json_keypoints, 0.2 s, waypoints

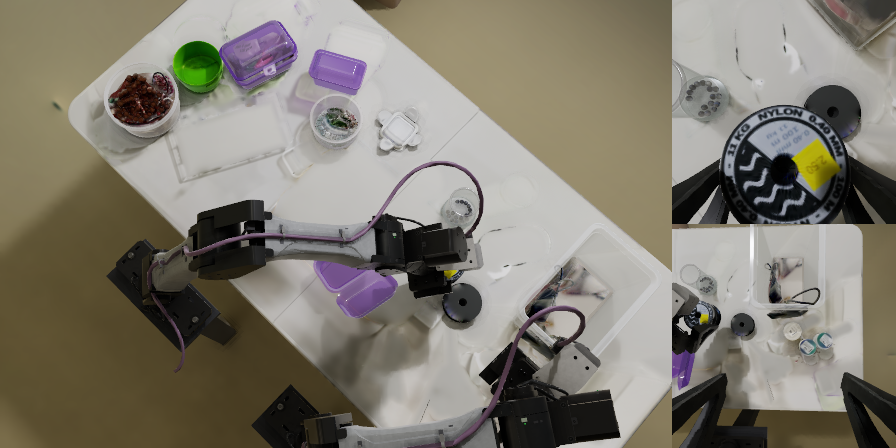R 298 -368 307, 44 3 -90, 1 -100 -3, 90. L 383 -148 90, 37 -31 -88, -64 -77 0, 72. Camera 73 -186 1379, 18 17 -97, 69 -72 0
{"right": {"points": [244.8, -371.8, 414.6, 297.1, -313.4, 308.5, 298.3, -422.9, 305.4]}, "left": {"points": [338.0, -110.9, 195.3, 353.4, -183.2, 90.2, 412.1, -112.3, 90.4]}}

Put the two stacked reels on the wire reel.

{"right": {"points": [244.7, -371.1, 413.8, 297.5, -314.0, 307.2, 298.4, -423.6, 305.4]}, "left": {"points": [331.9, -140.3, 183.6, 353.9, -205.6, 78.3, 401.8, -146.5, 79.1]}}
